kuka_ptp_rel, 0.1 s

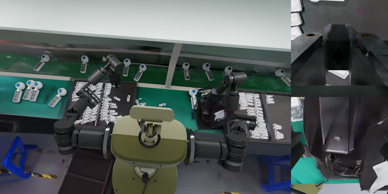R joints -51 59 87 -105 41 138 17, 403 -425 112, 1 0 -100, -3 -100 0, 78. L joints -141 -87 137 -73 -38 107 -55, 525 284 69, 1 0 -100, 16 -99 0, 0. Camera -199 12 1249, 48 3 -88, 9 -100 2

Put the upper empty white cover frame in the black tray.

L: PTP_REL {A1 0.48, A2 -0.31, A3 0.53, A4 -1.13, A5 0.02, A6 0.32, A7 -0.33}
L: GRIP(13.0)
